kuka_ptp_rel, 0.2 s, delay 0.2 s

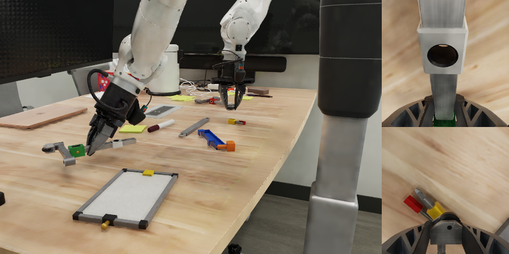R joints 22 -52 -51 -115 24 25 43, 333 -152 69, 2 -1 -100, 82 58 1, 27. L joints -6 -55 49 -79 9 24 -53, 521 351 49, 31 47 -83, -83 55 0, 16. Camera 28 880 294, 39 -88 -27, -91 -40 0

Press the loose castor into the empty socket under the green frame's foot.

R: PTP_REL {A1 -6.40, A2 -1.63, A3 7.43, A4 4.00, A5 10.61, A6 11.39, A7 -5.95}
R: GRIP(0.0)
L: PTP_REL {A1 -3.14, A2 2.57, A3 3.99, A4 -8.26, A5 6.66, A6 -0.97, A7 3.48}
L: GRIP(0.0)
